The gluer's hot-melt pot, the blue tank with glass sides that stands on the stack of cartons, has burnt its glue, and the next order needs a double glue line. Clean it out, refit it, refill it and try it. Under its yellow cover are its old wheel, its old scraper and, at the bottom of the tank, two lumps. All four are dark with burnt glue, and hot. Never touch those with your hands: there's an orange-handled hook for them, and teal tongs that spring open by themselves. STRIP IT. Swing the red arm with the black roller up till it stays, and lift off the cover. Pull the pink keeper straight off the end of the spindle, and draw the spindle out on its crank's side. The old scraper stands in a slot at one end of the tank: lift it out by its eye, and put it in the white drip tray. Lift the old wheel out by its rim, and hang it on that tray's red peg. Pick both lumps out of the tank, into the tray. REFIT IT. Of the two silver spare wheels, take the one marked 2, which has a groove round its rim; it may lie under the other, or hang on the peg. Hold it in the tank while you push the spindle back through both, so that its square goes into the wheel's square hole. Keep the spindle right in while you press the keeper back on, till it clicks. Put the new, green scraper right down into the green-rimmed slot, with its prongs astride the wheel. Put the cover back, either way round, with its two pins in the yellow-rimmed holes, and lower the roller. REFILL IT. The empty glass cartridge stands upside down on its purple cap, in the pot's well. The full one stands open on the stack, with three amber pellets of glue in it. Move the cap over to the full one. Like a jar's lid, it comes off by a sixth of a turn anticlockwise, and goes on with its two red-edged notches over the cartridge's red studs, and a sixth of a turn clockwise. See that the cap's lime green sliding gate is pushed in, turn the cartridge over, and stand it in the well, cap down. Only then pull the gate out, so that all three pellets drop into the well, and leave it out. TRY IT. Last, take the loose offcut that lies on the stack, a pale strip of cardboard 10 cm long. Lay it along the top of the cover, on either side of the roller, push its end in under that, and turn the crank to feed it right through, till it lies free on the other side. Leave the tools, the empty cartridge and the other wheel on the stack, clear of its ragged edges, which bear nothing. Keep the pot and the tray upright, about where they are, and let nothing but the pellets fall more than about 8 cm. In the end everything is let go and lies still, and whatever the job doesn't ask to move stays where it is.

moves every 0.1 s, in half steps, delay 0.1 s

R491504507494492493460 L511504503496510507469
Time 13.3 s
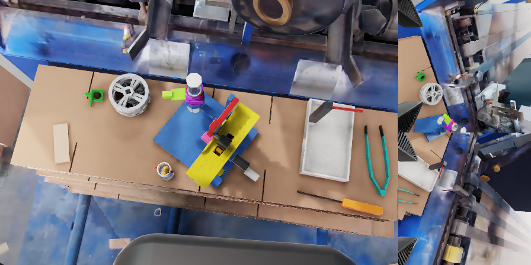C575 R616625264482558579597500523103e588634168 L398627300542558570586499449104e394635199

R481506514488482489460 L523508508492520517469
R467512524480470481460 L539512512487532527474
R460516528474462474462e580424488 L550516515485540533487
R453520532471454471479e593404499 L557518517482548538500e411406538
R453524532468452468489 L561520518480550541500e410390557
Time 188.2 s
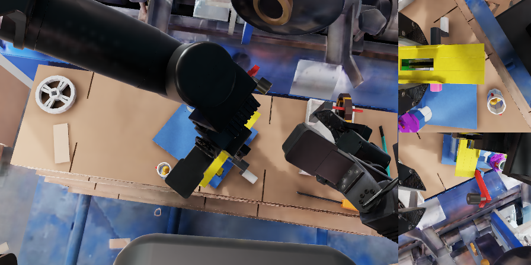C575 R548649294495577563553449567025e622585232 L511682292506599508422500563054e437573298

L503498497
L503498497
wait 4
L500502500
L498504501
L496506501
L496506501
L496504501e488516501
L497506503e487518499
L500506500
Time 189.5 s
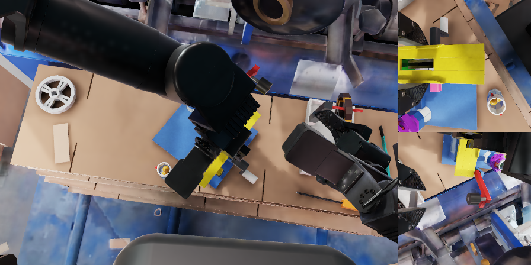C575 R548649294495577563553448567025e622585232 L510683291507599508422500563054e436575299

L498506501
L499504502
L499506504
L499506504
L499506502
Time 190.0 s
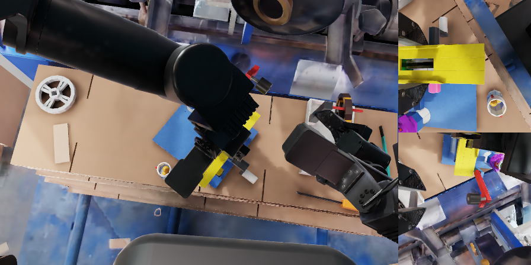C575 R548649294495577563553448567025e622585232 L510684292507599508422500563054e436577299

L498508501e492514500
L500508500e492516500
L500508500
L499506502
L499504502
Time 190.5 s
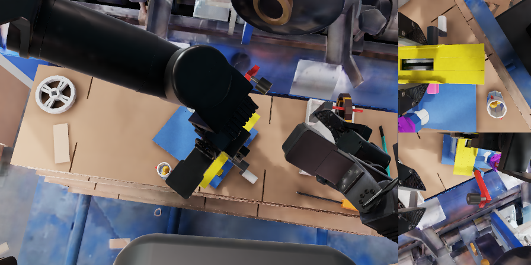C575 R548649294495577563553448567025e622585232 L510685291507599508422500563054e435579299

L499506502
L499506502
L498508501
L498506501e492512500
L499504502e492512500
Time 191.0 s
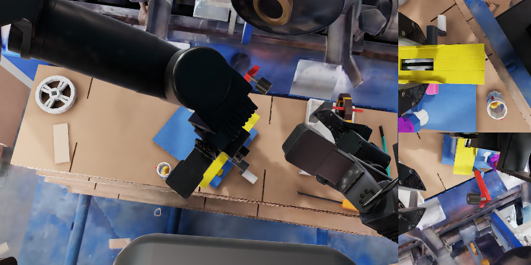C575 R548649294495577563553448567025e622585232 L510686291507599508422500563054e435580299

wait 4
L500500500
hold
hold
hold
R500500500500500500521 L500500500500500500517
R500500500500500500521 L500500500500500500517
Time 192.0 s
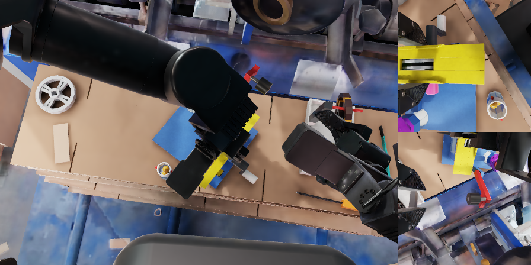C575 R548649294495577563553448567030e622585232 L510686291507599508422500563055e435581299

R500500500500500500516 L500500500500500500514
R500500500500500500506 L500500500500500500506
hold
hold
hold
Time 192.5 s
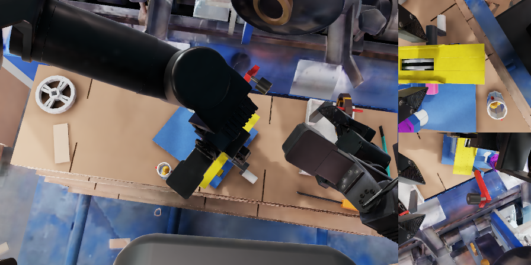C575 R548649294495577563553448567045e622585232 L510686291506600508422500563069e433580298

hold
L499482498
L497462497
L480442516504492499500
L459434532508482498500
R485502513 L435444556513468494500
R472502525 L416458572517460493500
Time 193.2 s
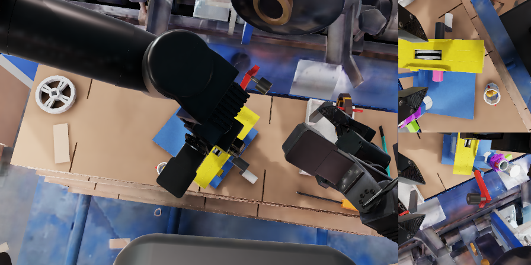C575 R547649295495577564553448567045e620586235 L503674296507599513415499553069e423575296

R447504542 L405466577517456495500
R432506555 L404468573517456493500
R426510561 L406468572517456493500
R429514564 L406470570515456496500
R453528555 L420472562513464496500
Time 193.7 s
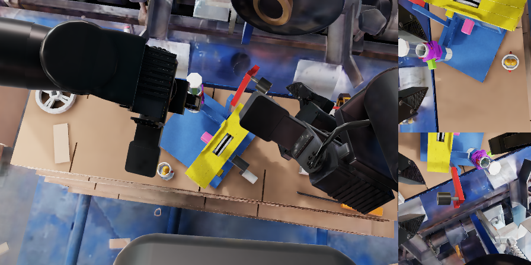C575 R531651310495577564553448567045e610588252 L478665317502595532401498513069e399574286

R480540545e477512523 L432476553511470495500
R493540527e491510507 L452484536509478495500
R497530518 L467490524506484498500
R498516507 L484496509502494499500
R498508499 L495498504
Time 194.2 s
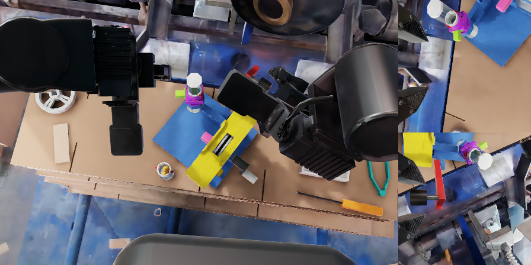C575 R529657316495577564553448567045e605590257 L469662324499593537400500498069e391574280

hold
hold
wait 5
R500500500501498502475
R498500501501498502475
R500498500500500500481
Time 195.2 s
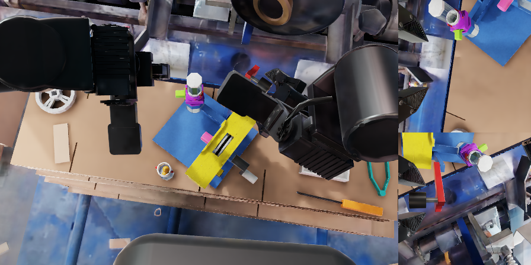C575 R529658315494577563553449567027e605590257 L469662324500593537400500498069e390574280

R500498500500500500492
R490496488497500503495
R478492475493500506495
R465492458491498507495
R458496447490498509505
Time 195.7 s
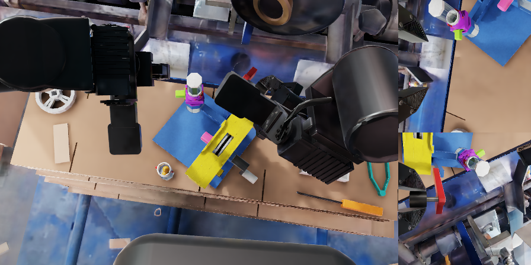C575 R525656311492579560555453569026e604591258 L469662324500593537400500498069e390574280

R456508446488498510500
R461516451490500509500
R464528454490500509500
R465534456488498508500e491514505
R468546461488498508500e494518502
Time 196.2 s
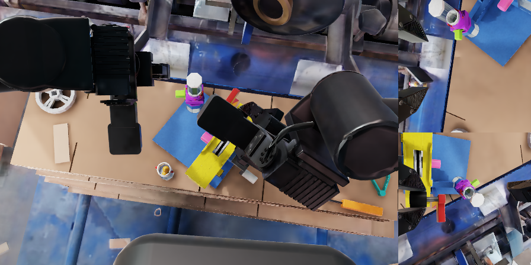C575 R515661298485584551558466574026e602594259 L469662324500593537400500498069e390574280

R471554465488498510500
R480562472488500510500
R484564480488502510500
R492550488491502507500
R496534495493500506500
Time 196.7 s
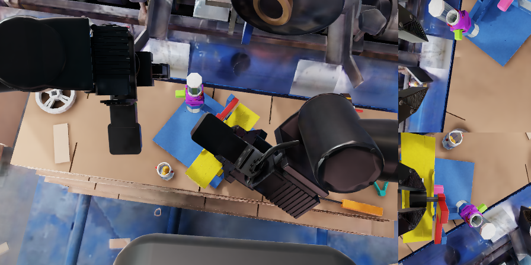C575 R510676292478588543560478577026e602601257 L469662324500593537400500498069e390574280

R497518497
R499506498
hold
hold
R499500498500500500537 L516500498500500500483
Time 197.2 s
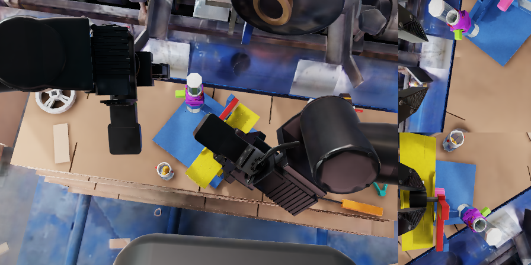C575 R510678292477588542560479577026e602602256 L469662324500593537400500498069e392574281

R499500498500500500537 L531498493500500500483
R504480491500500500529 L563496486500500500487
R509462481500500500512 L584496482500502500495
R513442486497498519500 L595498477
R514436490493498540500 L593498478
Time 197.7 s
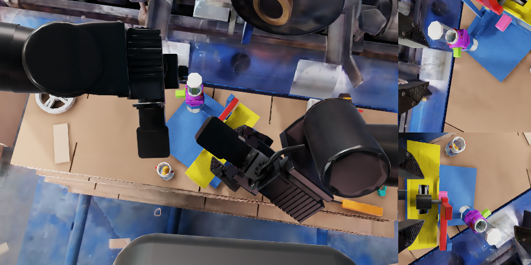C575 R510672287470587538560486579061e607600250 L483661322499593538400500497053e402574288

R519444503490500553500 L574520491
R514456504486498562500 L553544504
R518464505483498565500 L526554509
R519468503481498566500 L509552510
R524474506481500564500 L501540510
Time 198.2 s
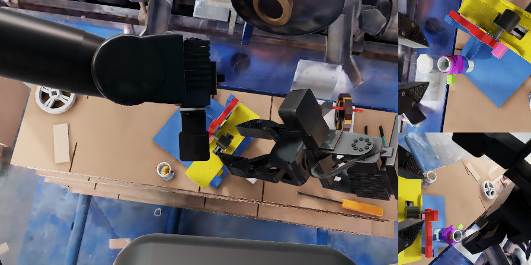C575 R511657288425560526551529581061e623596224 L495670323500593538400501498053e414577294

R520476505481500564500 L500532506
R518480505481500564500 L501518502
R516478504481498564500 L501508498
R512484505482498555500 L503502497
R508486506485498550500
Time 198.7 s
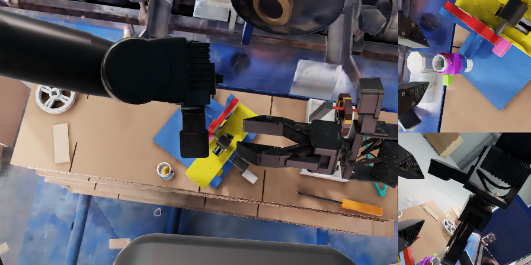C575 R514647289402511517520564574061e624600217 L494674325500593538400500498053e415580295

R505490503489498536500
R502500501491500521500
R501498502496500509500
hold
hold
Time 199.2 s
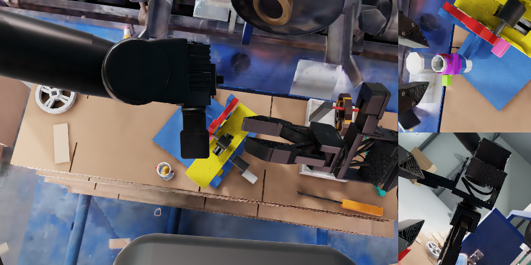C575 R514645289402493516506570571061e621605219 L495674324500593537400500498053e416580295

hold
L502498499500502500466
L502498499500504500466
L502498499500502500475
L501498502500500500489
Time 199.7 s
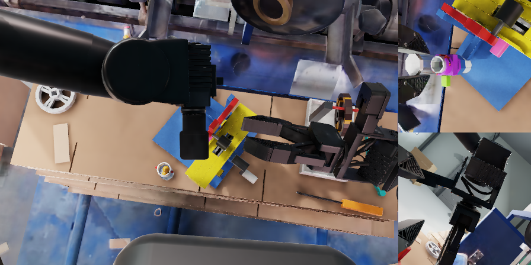C575 R514645289402493516506570571061e621606219 L495674324500593537400500500032e415579295

L499480502500500500489
L500460500500500500489
L501436502499498496490
L500424500498496492490
L498408494487488468490
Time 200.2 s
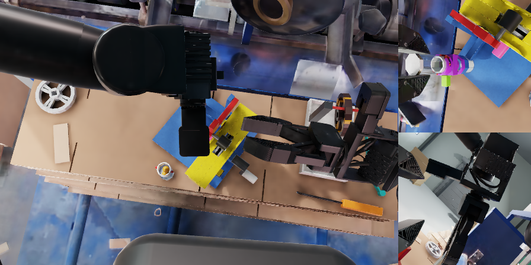C575 R514645289402493516506570571061e621606219 L495663323501593536400502498032e409576291

L497400482475482449490
L485414477473476441490
L482436466475476441490
L475470447471476442490
L471492435469476442490
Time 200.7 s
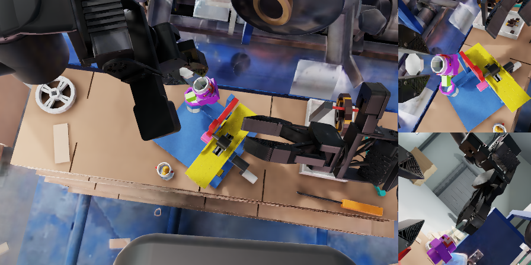C575 R514645289402493516506570571061e621606219 L494645314545588517416548474032e386578273

L468502430469478442490
L470504430469478442490
L470506440465476443490
L475508449465476443490
L478510467469478450490
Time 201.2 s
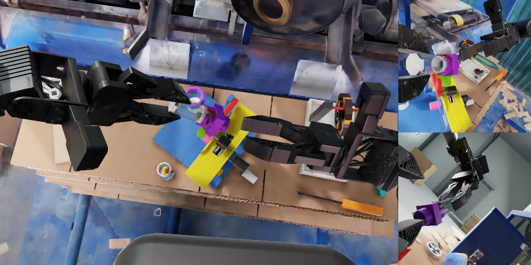C575 R514645289402493516506570571061e621606219 L489643298586551509463573443032e369585248

L484510473471482456490
L489508484481488468490
L492510488486492481490
L498504492493496490490
L500500494
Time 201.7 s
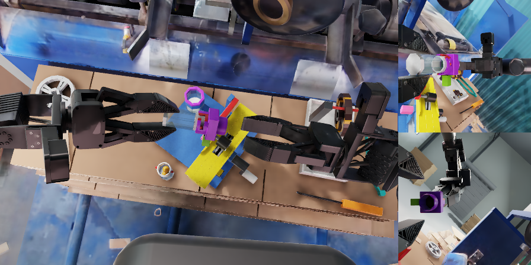C575 R514645289402493516506570571061e621606219 L487644295593534512483571431032e368587243

L501498498
L501496498
L501496496
L501496496
hold
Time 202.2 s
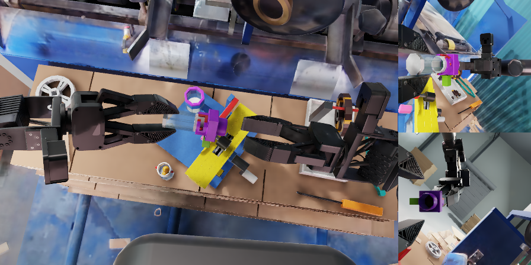C575 R514645289402493516506570571061e621606220 L487644294594533511483571431032e368587243

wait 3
R491500505
R482498509
R465496510
R457496510
R455494504
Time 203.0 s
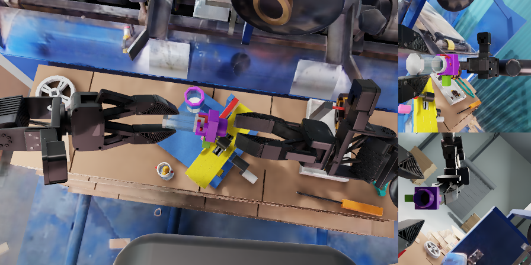C575 R508645291402493516507570571061e620608222 L487644294594533511484571431032e368587243

R462494505
R470496502
R474496503
R486498502
R494498500
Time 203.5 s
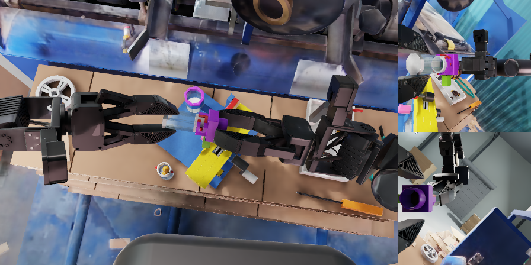C575 R501644292402493516506570571061e618610225 L487644294594533511484571431032e368587243

hold
hold
R500500500500500500468
R500500500500500500468
R500500500500500500475
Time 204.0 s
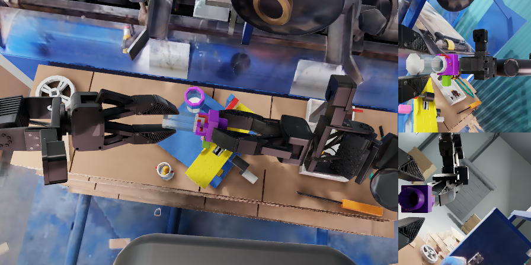C575 R501644292402493516506570571041e618611225 L487644294594533511484571431032e368587243

R500500500500500500489
R500500500510502497489
R500500500522502496489
R500500500538502495490
R500502500552504492490
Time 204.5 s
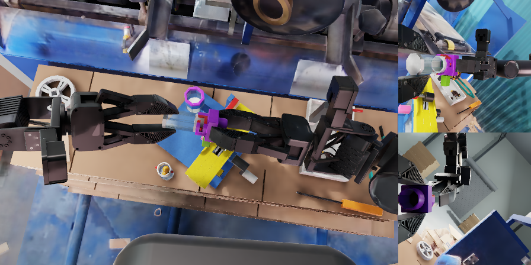C575 R501644292401493516509557582041e617612225 L487644294594533511484571431032e368587243

R500502500562506491490
R500502500568506491490
R500502500566504490490
R500502500564504490490
R501502502550504492490
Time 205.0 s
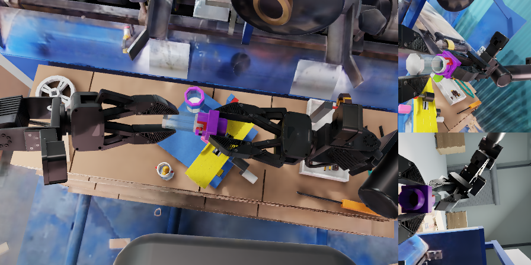C575 R501644292401493516516493598041e614616226 L487644294594533511484571431032e368587243

R501502502538504495490
R502502499528502496490
R502502499520502496490
R508502500510502497490
R514502498
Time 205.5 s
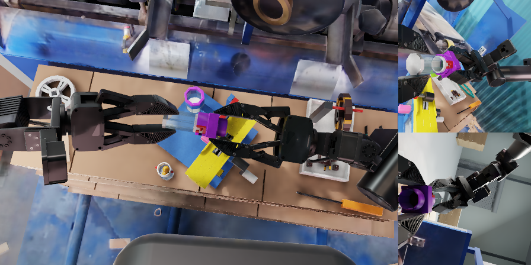C575 R502644292402493516517474595041e613618226 L487644294594533511484571431032e368587243

R518502499
R518504497
R512504499
R506504500
hold
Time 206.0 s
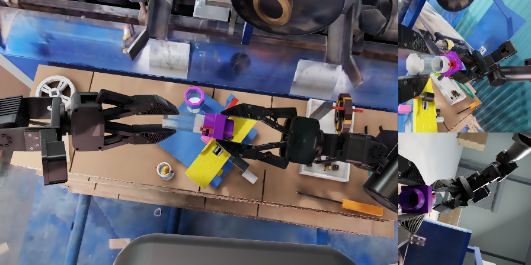C575 R504644292402493516517474595041e614618225 L487644294594533511484571431032e367587242

hold
L482498503
L464498506
L452504516498496509490
L446512524498492515490
L442528537494484531490
